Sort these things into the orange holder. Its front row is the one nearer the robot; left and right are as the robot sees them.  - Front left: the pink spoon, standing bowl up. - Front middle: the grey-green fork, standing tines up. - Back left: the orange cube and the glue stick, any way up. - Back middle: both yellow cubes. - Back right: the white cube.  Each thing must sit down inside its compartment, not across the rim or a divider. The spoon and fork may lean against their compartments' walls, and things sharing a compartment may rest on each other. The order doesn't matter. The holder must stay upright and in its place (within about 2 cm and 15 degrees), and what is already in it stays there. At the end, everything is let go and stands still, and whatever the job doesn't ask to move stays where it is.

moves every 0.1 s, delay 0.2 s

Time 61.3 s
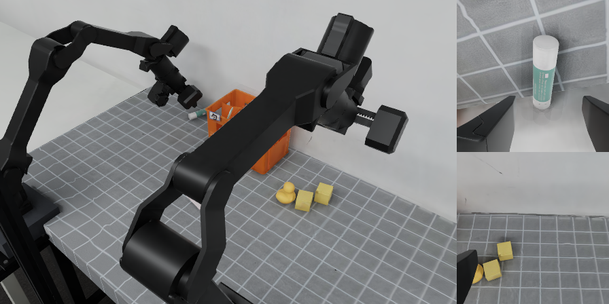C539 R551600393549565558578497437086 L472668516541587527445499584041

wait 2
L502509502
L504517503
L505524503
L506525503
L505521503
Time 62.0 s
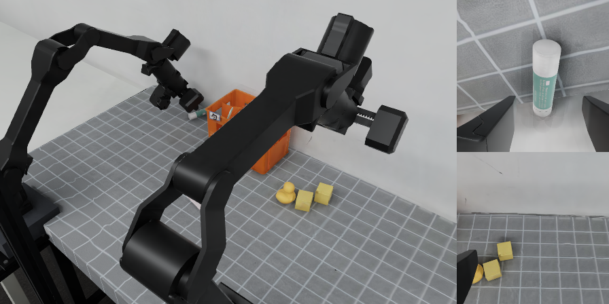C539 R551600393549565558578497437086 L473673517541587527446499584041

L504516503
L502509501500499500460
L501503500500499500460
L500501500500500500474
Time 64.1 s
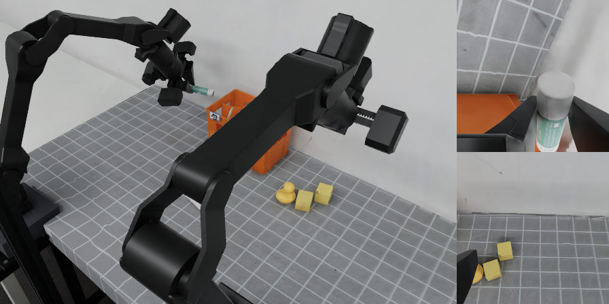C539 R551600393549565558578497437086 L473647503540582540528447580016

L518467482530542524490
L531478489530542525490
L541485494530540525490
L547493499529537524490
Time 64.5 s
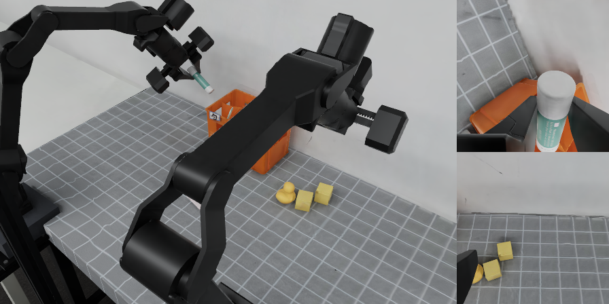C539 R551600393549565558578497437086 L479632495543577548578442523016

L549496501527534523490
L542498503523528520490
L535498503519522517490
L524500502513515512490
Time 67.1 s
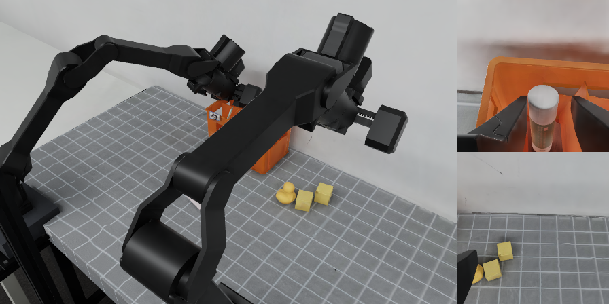C539 R551600393549565558578497437086 L507651496546569557581495441027

R501509506499499501500 L498490498
R502519511 L495481496
R504537522497497503492 L475474498500501500505
R505550529496496504492 L457473501500502500505
R506559534495496504494 L442478505500501501508
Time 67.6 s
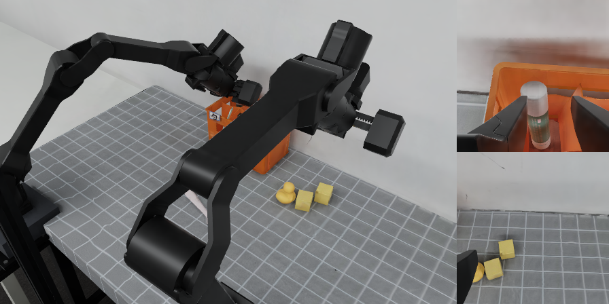C539 R552608398547567557579497439079 L504645494546568557580495441029

R506562536495496504500 L436481506500501502506
R506562537495496504491 L433484507500500502509
R506563536495496504500 L433483507500499501506
R505561535495497504485 L434483507501498501509
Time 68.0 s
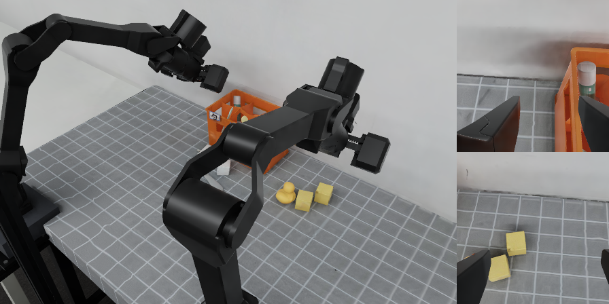C539 R554629410540573555583497444070 L483637497546569556580496440037

R505559535495497504493 L434483507501497501505
R505549529496498503495 L433483506501496501509
R504541524497498502505 L433483507501495501506
R503529517498499502500 L436483506501495501513
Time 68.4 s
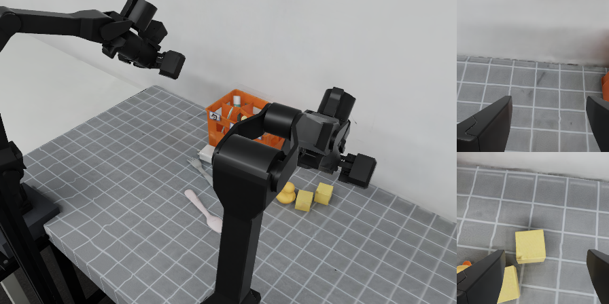C539 R556653423533579551585498448054 L456629500543569558582497443047

R502521514498499502500 L438484506501494501509
R502510507 L450486505501494500505
R500504502 L460490503501495500500
L471492502501496500500
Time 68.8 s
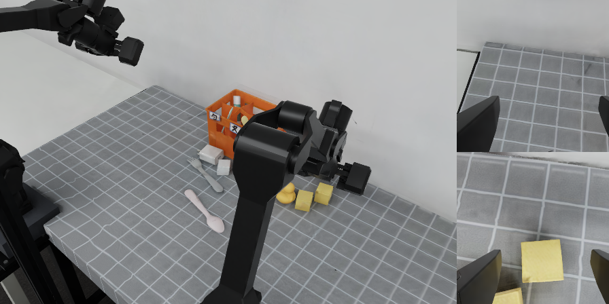C539 R557665429530582549586499449056 L431622503538568563586499449062

L476494502500496501500
L488497501
L496498500
hold
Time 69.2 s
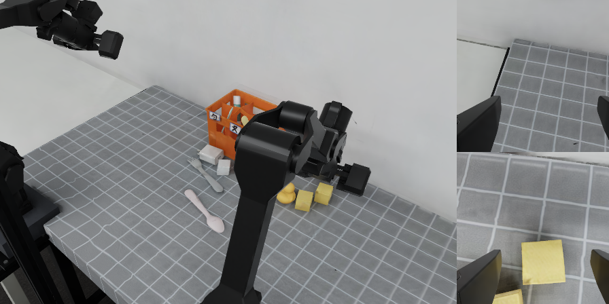C539 R557665429530582549586499449056 L420619504534568565589499455060

hold
hold
R501507502500498500500
R502514503500496500500
R502519505500496500500
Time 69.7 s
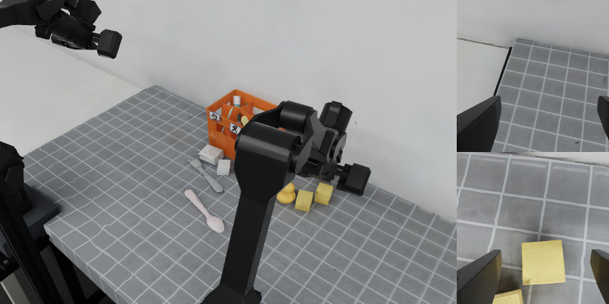C539 R557665430530582549586499449056 L419618504534568565589499455060

R502522505500497500500
R502518504
R501514503
R500508502500499500460
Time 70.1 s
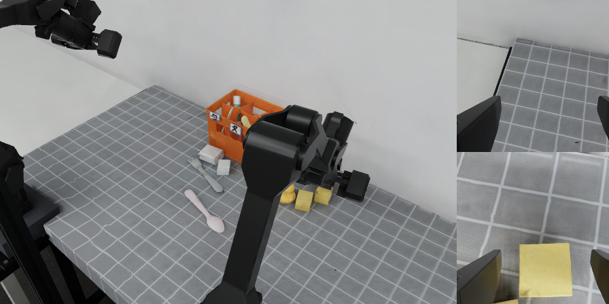C539 R558673431527582551588499453056 L419618504534568565589499455060

R500504500500499500460
R500501500500500500460
R500500500500500500473
R500500500500500500474
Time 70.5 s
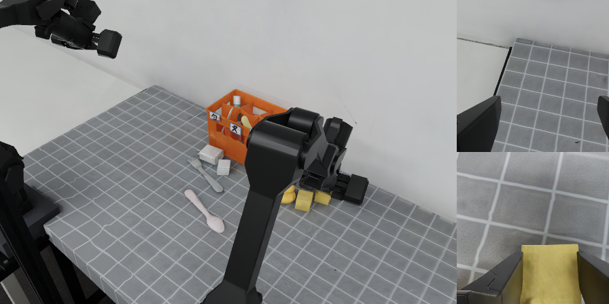C539 R558675432527582551589499454027 L419618504534568565589499455060

R500500500500500500474
R500489500
R499478501
R491461511501500499490
R484450521502500499490
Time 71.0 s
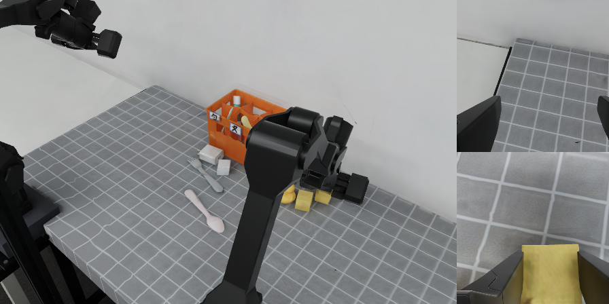C539 R558673432527582551589499454027 L419618504534568565589499455060

R476444531504501499490
R472444534505501499490
R470447537505502499490
R469448539506502500490
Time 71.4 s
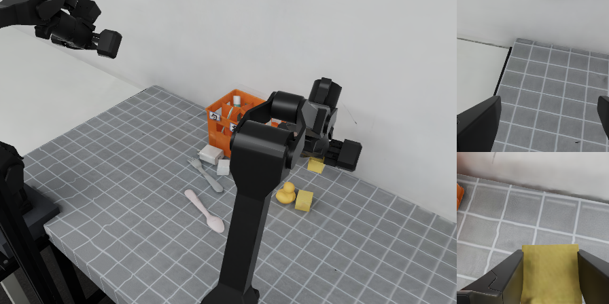C539 R550651443529579554589500454027 L419618504534568565589499455060

R465458545507502500490
R462469549507502500490
R460485552506502501490
R461495552506501501490
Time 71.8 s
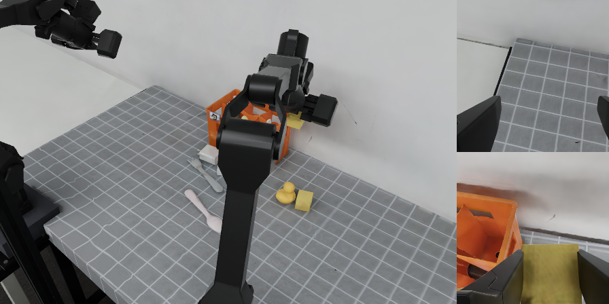C539 R539635459531574560588502452027 L419618504534568565589499455060

R467504545506501501490
R472507538505501501490
R482506526504501501490
R488504518
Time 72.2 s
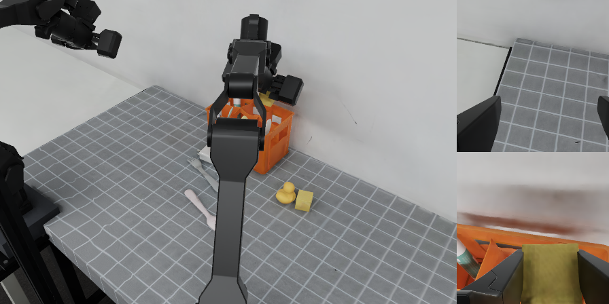C539 R524635479531570565587507451027 L419618504534568565589499455060

R494503508
R498500503
hold
hold
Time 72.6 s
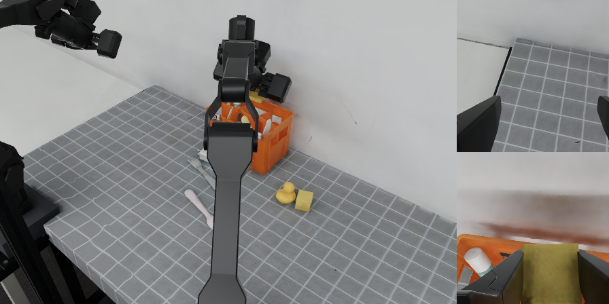C539 R520637485531568566587508451027 L419618504534568565589499455060

hold
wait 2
R500510501499501501490
R500521501497501501490
R500531502495501500490
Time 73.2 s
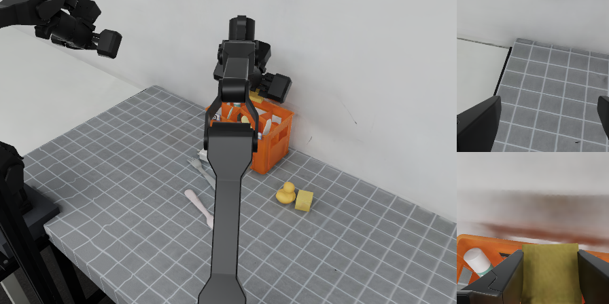C539 R520637485531568566587508451027 L419618504534568565589499455060

R500535501494500500490
R500527502496500500490
R501520501497500500490
R500509501498500500515
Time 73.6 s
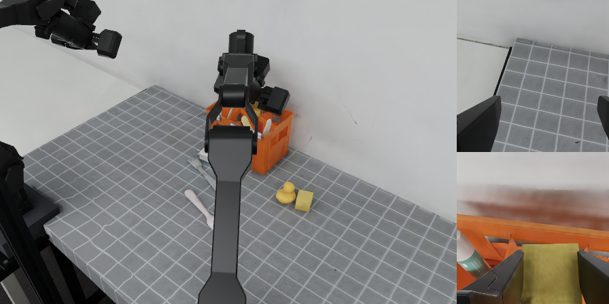C539 R520649485531573561586506449027 L419618504534568565589499455060

R500502500499500500515
R500500500500500500514
hold
hold
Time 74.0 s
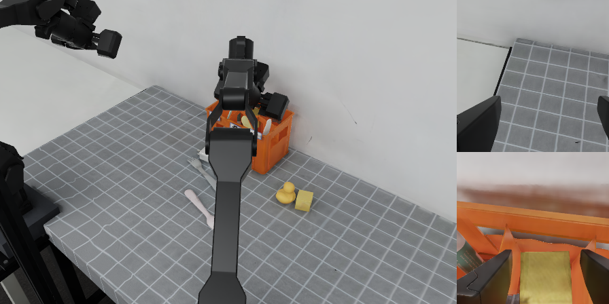C539 R520652485531574560586505449042 L419618504534568565589499455060

hold
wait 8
R500489496
R499478493501500501500
R514472477500511507500
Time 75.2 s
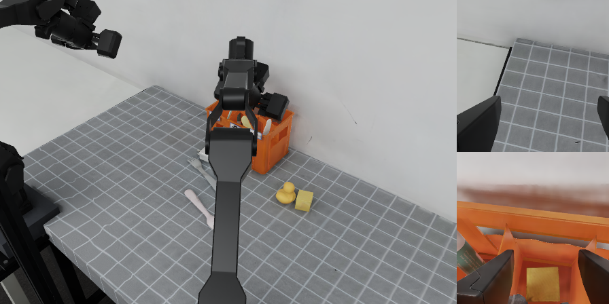C539 R520652485531574560586505449040 L419618504534568565589499455060

R530471463499522513500
R543476452499531516506
R546480449499535517506
R540497446497537517514
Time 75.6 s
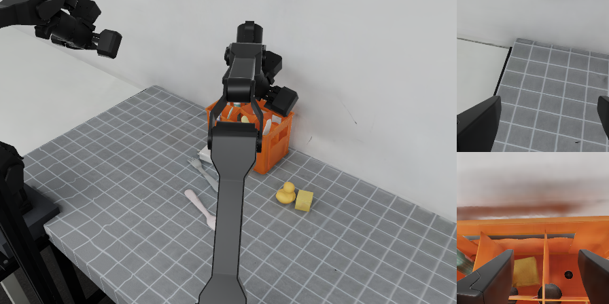C539 R527641475534578553573513433041 L419618504534568565589499455060

R534509444495539517510
R522528445492536514505
R513540447491534512500
R507546451490532510500
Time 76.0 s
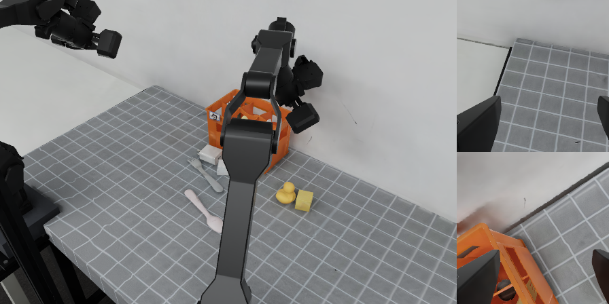C539 R541640453539588529526519405057 L419618504534568565589499455060

R505547453489531508500
R505540459491527505500
R504535465492522503500
R502525476494515502500
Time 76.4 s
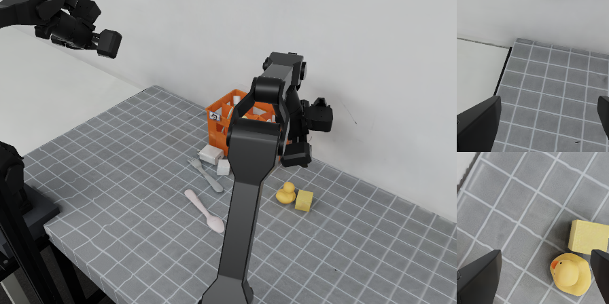C539 R543656433534594499481506402056 L419618504534568565589499455060

R502517483496511501500
R501508492498506500500
R501502497
hold
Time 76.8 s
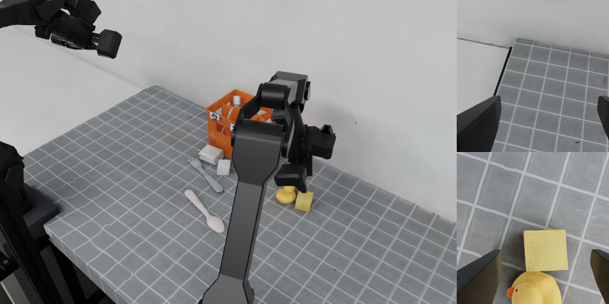C539 R544665424531594485462498408056 L419618504534568565589499455060

hold
hold
R501508500500498500500
R503514500
R503520499500498500500
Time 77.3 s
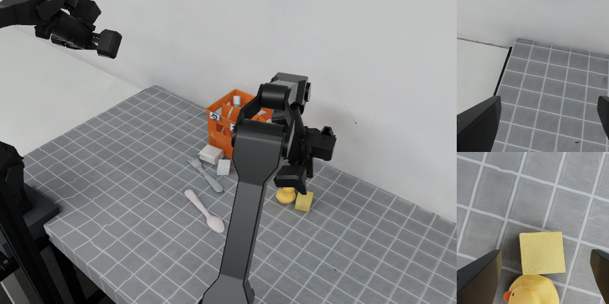C539 R544665424531594485461498408056 L419618504534568565589499455060

R503521499500498500500
R503518499
R503515500
R502508500500500500460
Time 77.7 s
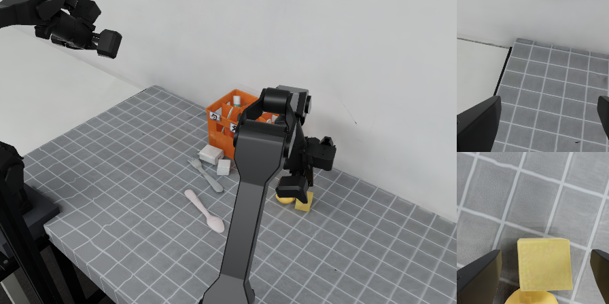C539 R545673423532594486464498407056 L419618504534568565589499455060

R500503500500500500460
R500501500500500500460
R500500500500500500471
R500500500500500500472
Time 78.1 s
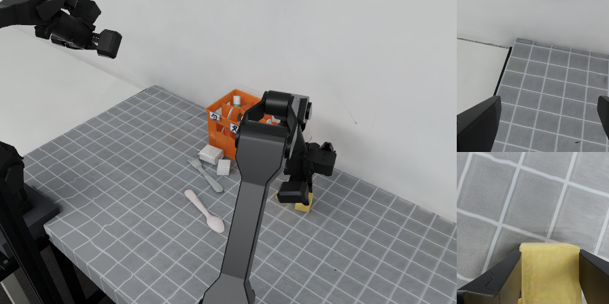C539 R546675423532594486464498407029 L419618504534568565589499455060

R500500500500500500472
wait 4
R500488500
R500476501
R501457514504491500490
R501444527508482499490
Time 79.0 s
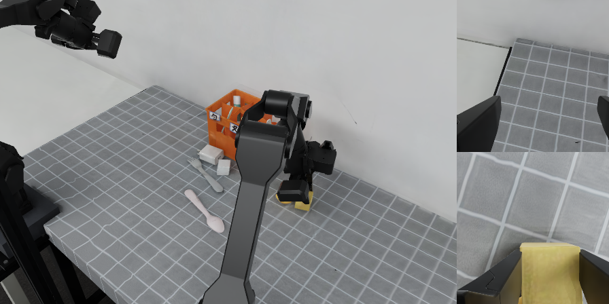C539 R546673423532594486464498407029 L419618504534568565589499455060

R502439538510475498490
R501440541510472497490
R493448547510468494490
R485454552511465492490
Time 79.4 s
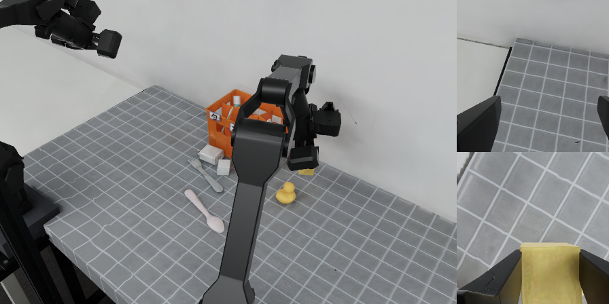C539 R547649437534594507493510401029 L419618504534568565589499455060

R472469556511463490490
R464480558511463489490
R458491557510465487490
R456495556511466486490
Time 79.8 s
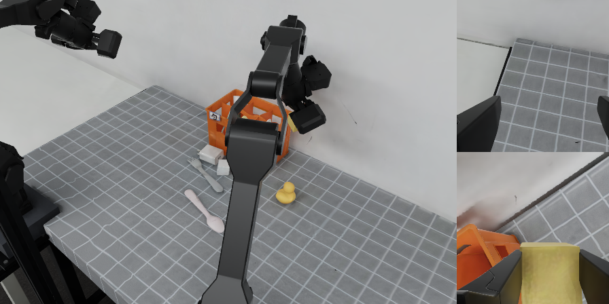C539 R540637456533588535537522410029 L419618504534568565589499455060

R461497548510471486490
R467497540509477488490
R478499528506484491490
R484498519504489494490
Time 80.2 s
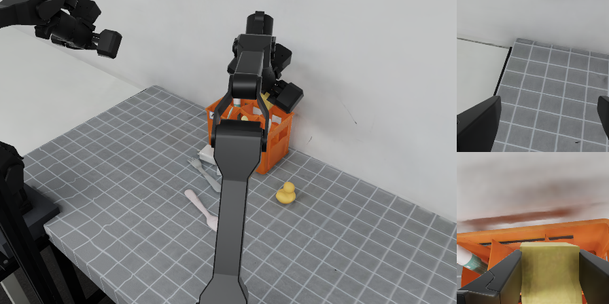C539 R523636479525574562578522442029 L419618504534568565589499455060

R493499509502495497490
R498500503
hold
hold
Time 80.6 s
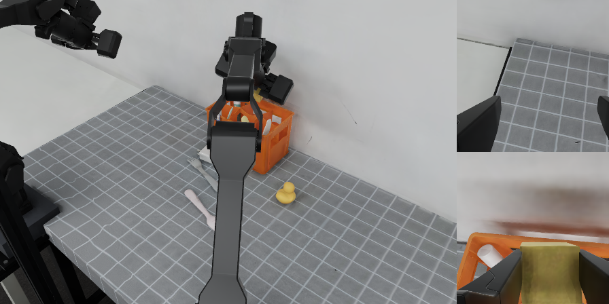C539 R519636484523570567585520451029 L419618504534568565589499455060

hold
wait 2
R500510501498500499490
R500521501496500498490
R500531502495500499490
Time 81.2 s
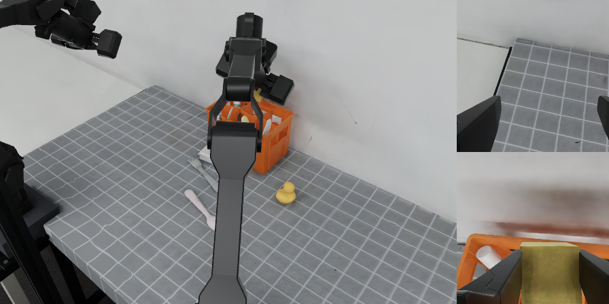C539 R520636484523571567585520451029 L419618504534568565589499455060

R500535502494500500490
R500529501495500501490
R500521501496500500490
R500510501498500500514
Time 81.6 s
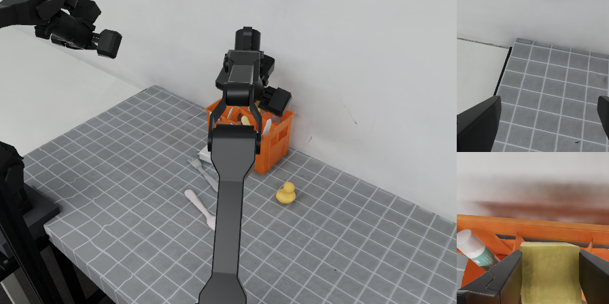C539 R519647484523575562585516449029 L419618504534568565589499455060

R500502501500500500513
R500500500500500500513
hold
hold
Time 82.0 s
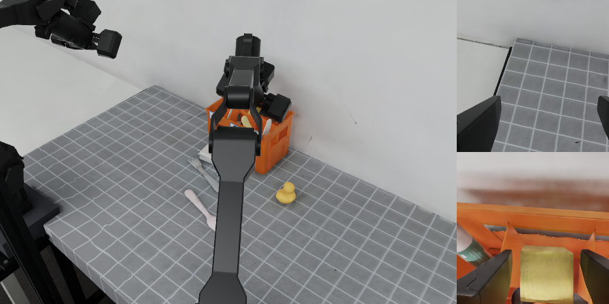C539 R520651484523576560585515449042 L419618504534568565589499455060

hold
hold
hold
hold
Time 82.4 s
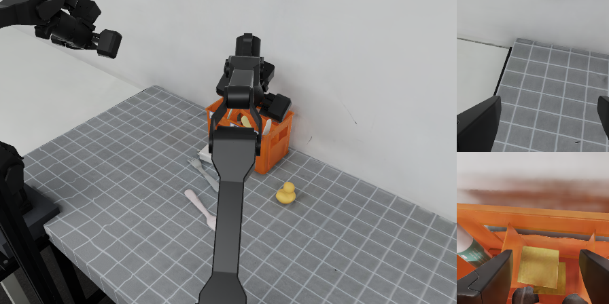C539 R520651484523576560585515449041 L419618504534568565589499455060

hold
R499489496
R497478492501499500500
R486468476503494498500
R475463463504490497500
R466467452504485495506
R463469447504483494506
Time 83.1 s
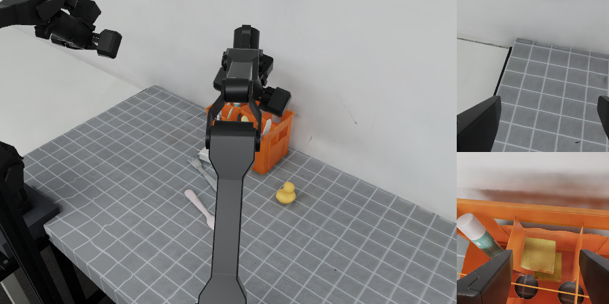C539 R516642478522575563587514453041 L419618504534568565589499455060

R466500450506481493517
R468529456507480491513
R480556474506483492506
R491567488505488493500
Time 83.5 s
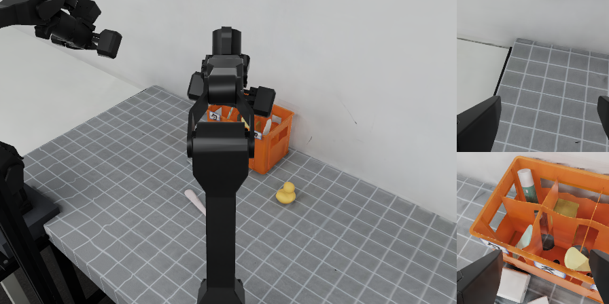C539 R501638457508567574598509481062 L419618504534568565589499455060

R497561496505492494500
R497553497504493495500
R498536498503495497500
R499525499502497498500
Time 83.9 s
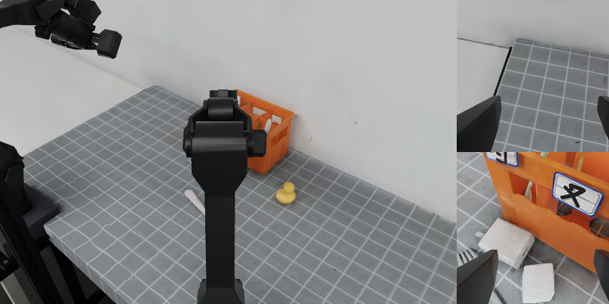C539 R498659453504562578600502494060 L419618504534568565589499455060

R499512499
R500504499
hold
hold
